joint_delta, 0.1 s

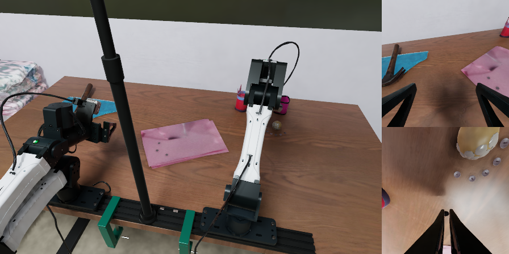R joints -6 140 119 -64 -2 60, 488 -300 44, 8 1 -100, -91 -41 -8, 9. L joints 0 1 7 -27 5 6, 219 236 152, 93 -9 -35, -12 -99 -8, 91. Camera -356 -195 655, 76 16 -63, 20 -98 0

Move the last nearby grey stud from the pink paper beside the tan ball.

R463547609466505677498
